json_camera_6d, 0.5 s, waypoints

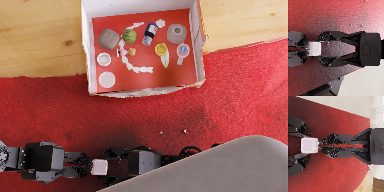R -102 173 882, -81 11 57, 4 -97 24, 35. L -130 168 868, 65 22 73, -5 97 -25, 0. Camera 907, 0 -25 -97
{"right": {"position": [-0.102, 0.173, 0.882], "rotation": [-0.585, -0.218, -0.781, 0.037, -0.969, 0.243], "gripper": 0.035}, "left": {"position": [-0.130, 0.168, 0.868], "rotation": [0.759, -0.125, -0.640, -0.049, 0.968, -0.246], "gripper": 0.000}}

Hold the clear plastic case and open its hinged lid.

{"right": {"position": [-0.102, 0.174, 0.881], "rotation": [-0.589, -0.225, -0.776, 0.037, -0.967, 0.252], "gripper": 0.031}, "left": {"position": [-0.105, 0.166, 0.858], "rotation": [0.764, -0.125, -0.633, -0.046, 0.968, -0.247], "gripper": 0.000}}
